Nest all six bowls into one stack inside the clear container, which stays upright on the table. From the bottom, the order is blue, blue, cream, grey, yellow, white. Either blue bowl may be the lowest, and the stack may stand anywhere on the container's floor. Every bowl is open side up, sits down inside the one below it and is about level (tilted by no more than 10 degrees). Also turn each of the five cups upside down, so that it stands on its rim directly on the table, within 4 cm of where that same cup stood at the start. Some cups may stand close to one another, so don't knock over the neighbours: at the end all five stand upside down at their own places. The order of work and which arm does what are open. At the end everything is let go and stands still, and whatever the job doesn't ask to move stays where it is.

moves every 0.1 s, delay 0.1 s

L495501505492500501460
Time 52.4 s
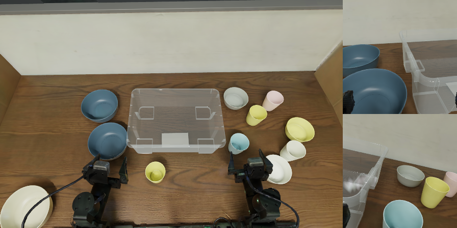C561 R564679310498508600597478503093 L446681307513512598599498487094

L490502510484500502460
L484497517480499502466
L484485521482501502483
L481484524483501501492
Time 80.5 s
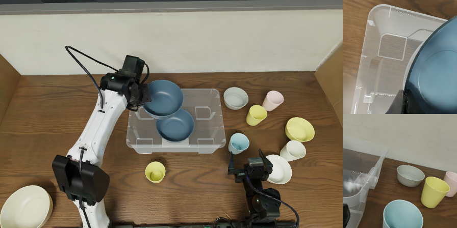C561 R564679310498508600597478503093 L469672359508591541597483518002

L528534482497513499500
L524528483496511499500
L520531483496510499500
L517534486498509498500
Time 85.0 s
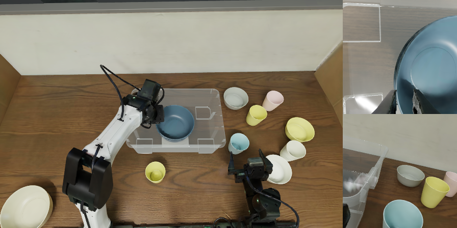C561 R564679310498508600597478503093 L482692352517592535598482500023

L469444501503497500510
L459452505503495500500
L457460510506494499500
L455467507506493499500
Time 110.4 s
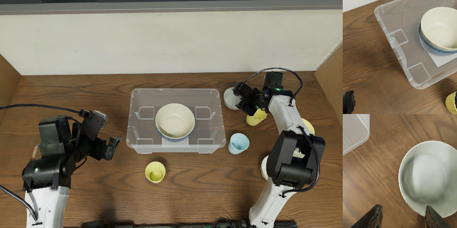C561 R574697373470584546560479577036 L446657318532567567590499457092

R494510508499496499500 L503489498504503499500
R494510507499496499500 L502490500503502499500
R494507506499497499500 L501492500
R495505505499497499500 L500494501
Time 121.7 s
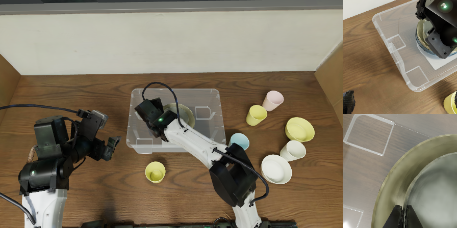C561 R488697349498584554594484529004 L447654318535565568589500454092

R506520500499502495500
R506518500499502495500
R507517500499502495500
R506517500499502495500
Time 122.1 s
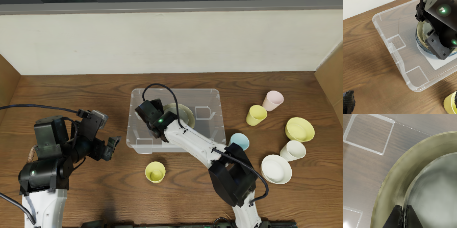C561 R488698349498584554594484529004 L447654318535565568589500454092

R507517500499502495500
R506514500499502495500
R504507500499501497500
R501503500
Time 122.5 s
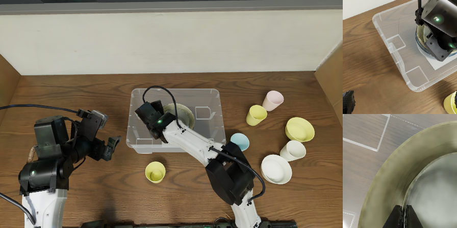C561 R489702349502585553594480527004 L447654318535565568589500454092

R500502499
R500502499
R499501499
R499501499
hold
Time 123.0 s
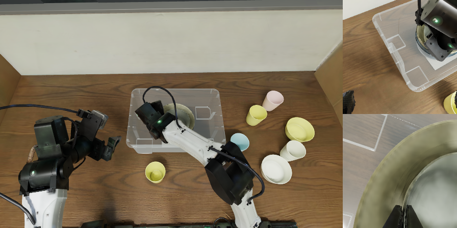C561 R490702349503584553594479527004 L447654318535565568589500454092

R498501500
R498501500
hold
hold
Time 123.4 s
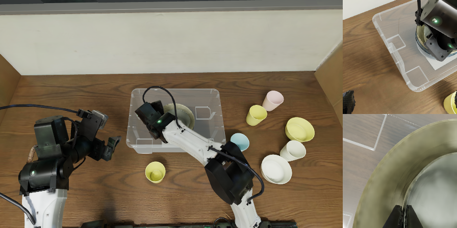C561 R490702349504585553594479527004 L447654318535565568589500454092

hold
R499500499500500501514
R499500500500500500511
R499500500500500500505
R500498500
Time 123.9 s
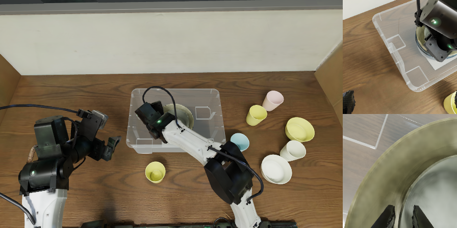C561 R489703349503585552594480528016 L447654318535565568589500454092

R499496501
R499495501
R496471505505500504500
R493446508508500507500
R503435508507501505500
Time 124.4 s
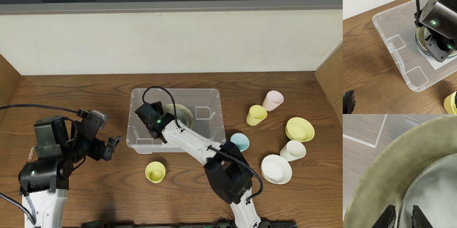C561 R489702349503586552594479528015 L447654318535565568589500454092

R514429506505503504500
R527439512505505503520
R535452521506506504520
R545465527505507503510
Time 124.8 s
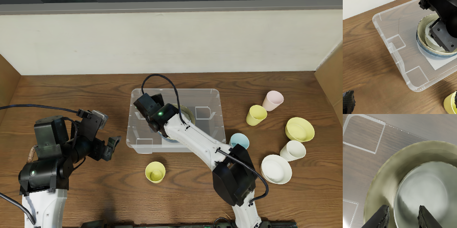C561 R492689350503586552594480526030 L447654318535565568589500454092

R548472525504507501500
R546473522504505501500
R545472520505504501500
R534472514505502501500
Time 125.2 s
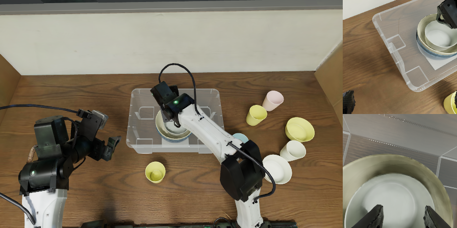C561 R505687358508586550597481518035 L447654318535565568589500454092

R536474512504503500500
R539477512504503499500
R546478514503504499500
R539478511504504499500
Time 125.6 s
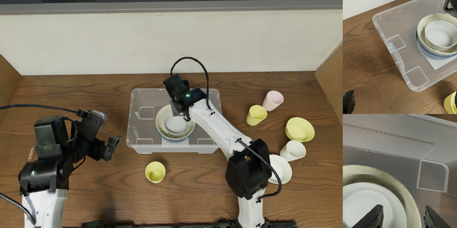C561 R515686362510586550597481513035 L447654318535565568589500454092

R539477508504503500500
R541475507504503500500
R546476507503504499500
R540479505503504499500
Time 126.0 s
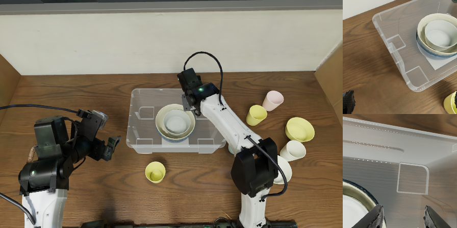C561 R526684366513586549598481507035 L447654318535565568589500454092

R540481503502503499500
R542479502503503499500
R548478502503504499500
R541478501503503499500
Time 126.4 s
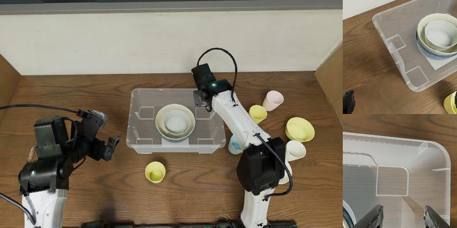C561 R538683369516586548598481502035 L447654318535565568589500454092

R540480498503503499500
R541482497502503499500
R548482496503504499500
R541483495503503498500
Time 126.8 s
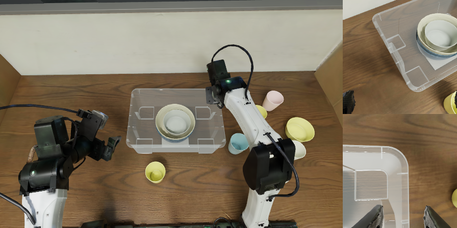C561 R550682371518586547598481497035 L447654318535565568589500454092

R540487493503503498500
R541489494503503498500
R547491492503504499500
R540489493503504498500
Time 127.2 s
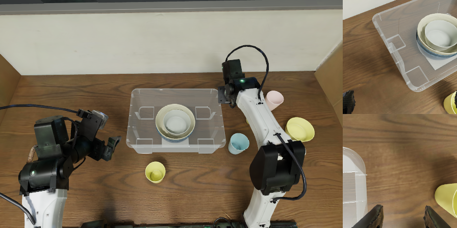C561 R562682370521586546598481491035 L447654318535565568589500454092

R538491491503503498500
R539492490503503498500
R544495488502504498500
R538493489503503498500
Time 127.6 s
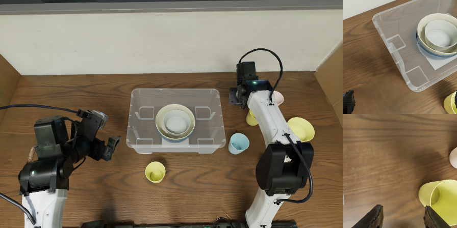C561 R574684369524586544597480486035 L447654318535565568589500454092

R537494488503503498500
R538494486503503498500
R544496484503504498500
R536494486502503498500
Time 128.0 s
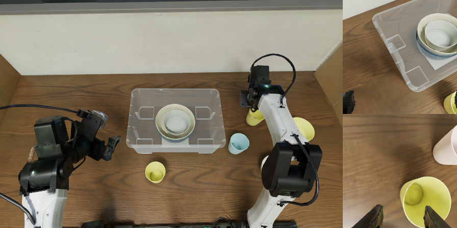C561 R585687367526586543596480480035 L447654318535565568589500454092

R535495484502503498500
R536495484503503498500
R542498480502504498500
R535495482502503498500
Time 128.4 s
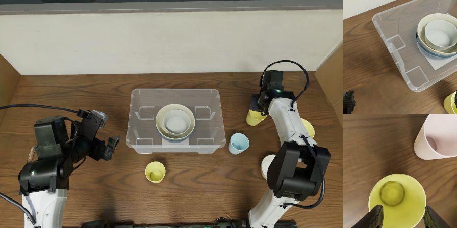C561 R597691364529586541595481475035 L447654318535565568589500454092

R533494482502503498500
R534494481503503497500
R540496477503504497500
R533495479502503497500
